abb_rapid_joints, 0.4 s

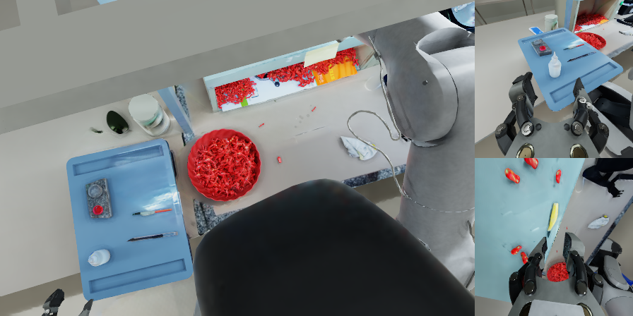R joints 52 -85 -100 -70 138 54 16, 521 -417 341, 8 -37 -93, -97 -25 2, 32. L joints 65 9 17 -83 43 -11 88, 158 489 217, 75 -61 -26, -63 -78 0, 74. Camera 192 16 1040, 17 -7 -98, -39 -92 0
T_ROB_R: MoveAbsJ [51.9,-85.1,-99.6,-70.2,138.2,53.9,16.2], vmax, fine, tool0;
T_ROB_R: g_MoveTo 31.8;
T_ROB_L: MoveAbsJ [64.7,9.3,17.3,-83.5,43.0,-11.3,87.6], vmax, fine, tool0;
T_ROB_L: g_MoveTo 74.5;

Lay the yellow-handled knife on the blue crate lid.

T_ROB_R: MoveAbsJ [50.8,-88.2,-103.5,-69.9,142.0,51.5,15.3], vmax, fine, tool0;
